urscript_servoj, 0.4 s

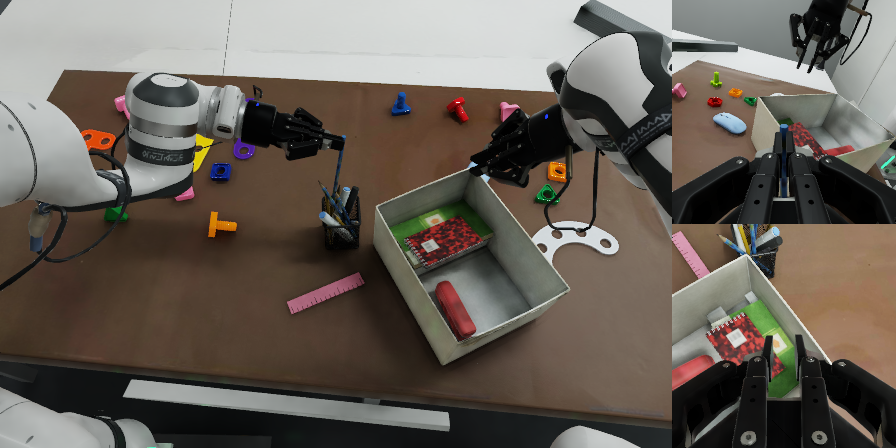R joints -25 -25 27 -134 52 115 -104, 472 -223 257, 16 58 -80, 99 -12 11, 21. L joints -19 5 -2 -122 -88 110 109, 509 18 248, -3 -97 -23, -97 -3 24, 6. Camera -8 -38 847, 51 6 -86, 9 -100 -2
servoj([-0.4291, -0.4320, 0.4653, -2.3323, 0.9110, 1.9990, -1.8098]) # right
rq_move(193) # right
servoj([-0.3316, 0.0824, -0.0361, -2.1246, -1.5306, 1.9230, 1.9009]) # left
rq_move(237) # left

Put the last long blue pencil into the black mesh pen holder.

servoj([-0.4577, -0.0960, 0.5267, -2.0653, 0.5763, 1.9904, -1.9982]) # right
rq_move(195) # right
servoj([-0.3310, 0.1367, -0.0335, -2.1971, -1.5824, 1.9306, 2.0570]) # left
rq_move(255) # left
